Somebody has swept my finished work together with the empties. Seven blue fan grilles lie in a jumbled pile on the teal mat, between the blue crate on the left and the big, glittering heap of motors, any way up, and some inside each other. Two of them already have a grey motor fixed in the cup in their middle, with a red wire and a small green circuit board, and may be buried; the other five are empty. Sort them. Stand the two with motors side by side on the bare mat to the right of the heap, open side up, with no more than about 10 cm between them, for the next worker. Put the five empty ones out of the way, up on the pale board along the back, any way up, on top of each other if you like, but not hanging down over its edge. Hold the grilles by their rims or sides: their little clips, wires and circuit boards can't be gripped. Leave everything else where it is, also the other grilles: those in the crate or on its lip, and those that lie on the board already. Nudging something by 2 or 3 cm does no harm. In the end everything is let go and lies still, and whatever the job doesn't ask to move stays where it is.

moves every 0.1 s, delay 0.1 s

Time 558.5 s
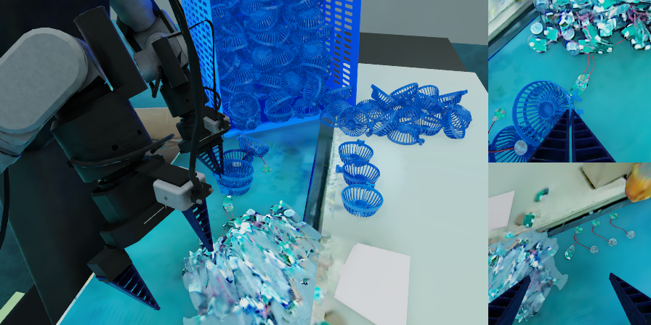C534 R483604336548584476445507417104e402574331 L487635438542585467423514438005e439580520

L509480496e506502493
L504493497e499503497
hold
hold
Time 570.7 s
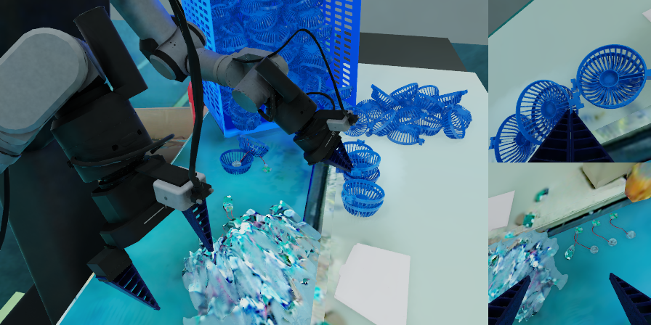C534 R483604336548584476445507417103e402574331 L561631436574564479447538424003e460580491

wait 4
R503503514499492498460 L500500500500500500528
R506505527497485496460 L500500501500500500528
R506508533497482496460e488493491 L500500501500500500520
R506507533497481496460e490490488
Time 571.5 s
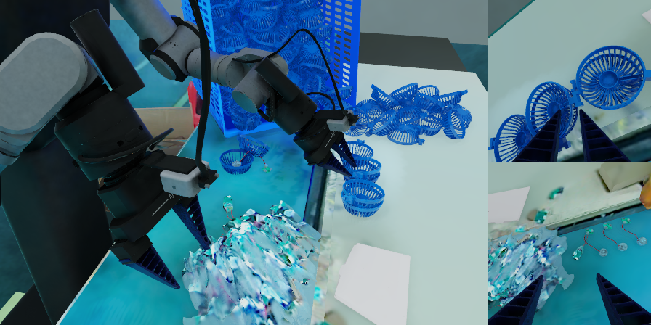C534 R486605343554582481457507410064e400574331 L561631436574564479447538424028e460580491

R505508532497481496472 L486482506499499500500
R505508532497482496488 L472465512498498500500
R505508531497482496500 L477459520493494496500
R505507532497482496500 L488460526488490494500
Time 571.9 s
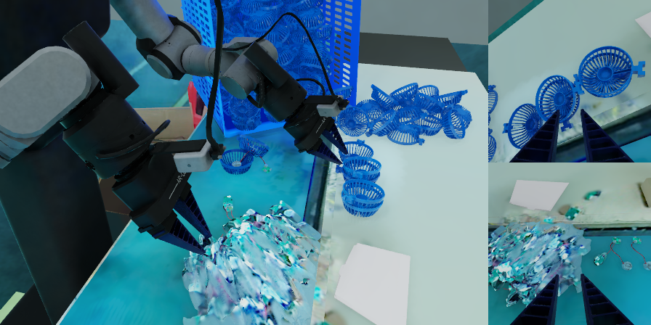C534 R489607357563577493484505401030e396572329 L554622439576562479449536422030e456582496

R505507531497482496500 L493464532487488494500
R505507532497482496500 L495464531487487493500
R504509531497482496500 L494466531487487493500
R504509532497482496500 L494466530487488493500
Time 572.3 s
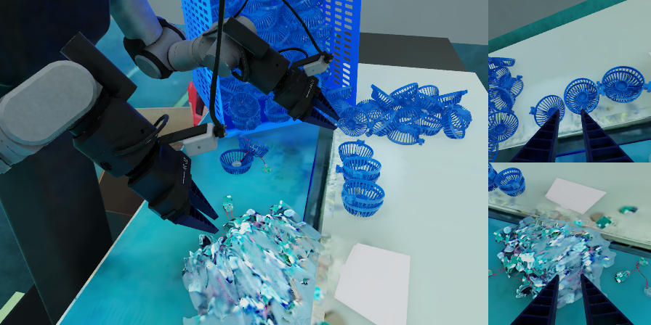C534 R491610371568573508511501401030e395572328 L551606450585551483467524409030e447585503

R503509531497483496500 L494466531487488493500
R504509532497482496500 L494465531487487493500
R503510533497482496500 L494465532487487493500
R502510533497482496500 L494465531487488493500
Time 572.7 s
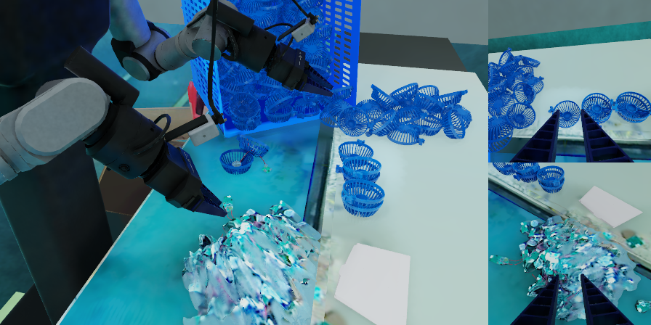C534 R493613384569569523537495407030e396572328 L549592462592538490486508401030e438587505

R501510534497482496500 L496480520493493496500
R500510535497482496500 L499495507498497499500e500498505
R499510535497482496500 L500502502e503497506
R498510536497482496500
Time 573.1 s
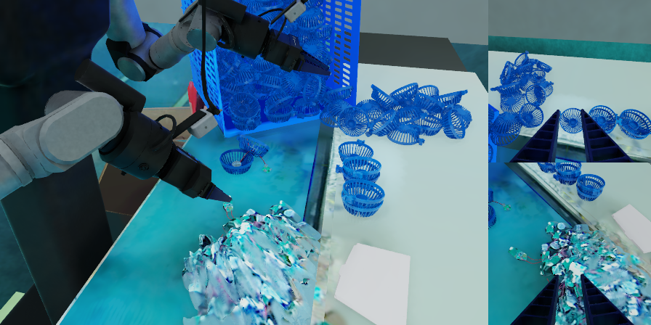C534 R493617398565566538559487420030e401572329 L548585468594533495495500400030e435588506

R498511536497482496500
R497512537498482496500
R496512537498482496500
R495512536497482496500
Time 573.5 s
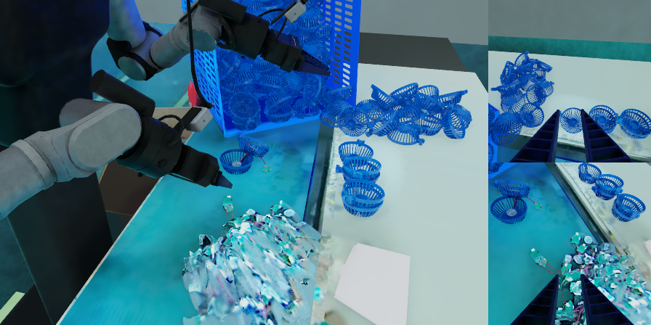C534 R491622415556564553579479442030e408573331 L548585469594533495495500400030e435587506

R495512537497482495500
R494512537497482495500e520503511
R493512536497482496500
R494512536497483496500
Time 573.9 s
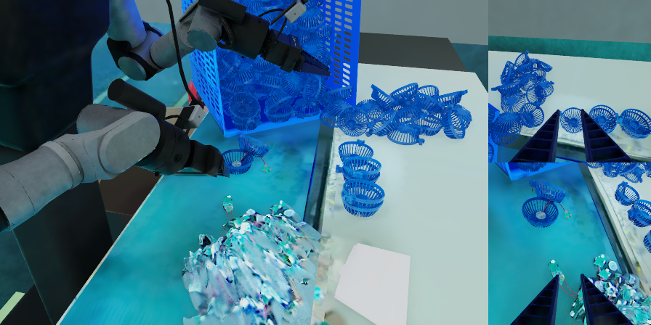C534 R488626428546563563588471463030e416573334 L548585469594533495495500400030e435587506

R494513536497482496500
R493513537497482496500
R495513535497482495500
R493513537497482495500
